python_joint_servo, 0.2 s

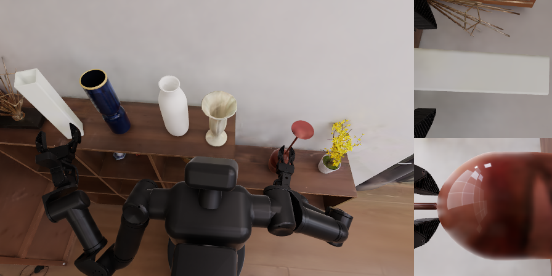R joints 9 -63 44 -96 136 46 45, 437 -414 213, 98 -19 -3, 19 98 1, 32. L joints 34 17 77 -135 59 26 -8, 292 641 558, 91 39 17, 39 -92 4, 105. Camera -175 4 1358, 49 2 -87, 7 -100 1
right.servo_j([0.161, -1.107, 0.777, -1.672, 2.375, 0.811, 0.794])
right.gripper.move(0.032)
left.servo_j([0.601, 0.305, 1.347, -2.363, 1.038, 0.456, -0.133])
left.gripper.move(0.105)

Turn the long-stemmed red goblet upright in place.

right.servo_j([0.160, -1.106, 0.777, -1.674, 2.376, 0.807, 0.803])
right.gripper.move(0.000)
